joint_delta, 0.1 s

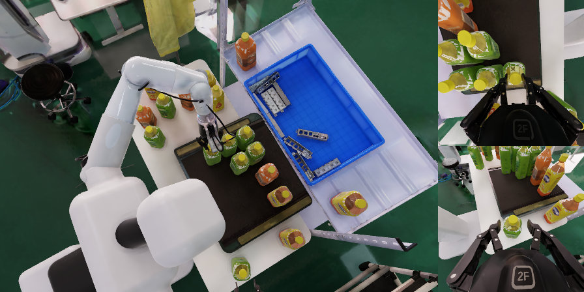R joints 102 -14 -162 43 -161 87 117, 226 -335 249, 23 71 -66, 95 -31 0, 65. L joints -133 49 136 -76 50 59 -11, 361 233 245, -3 -26 -96, -100 10 0, 35. Camera 235 -75 1446, 13 24 -96, 89 -46 0

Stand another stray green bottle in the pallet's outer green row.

R615514461630431361520494 L500501503494504494493532
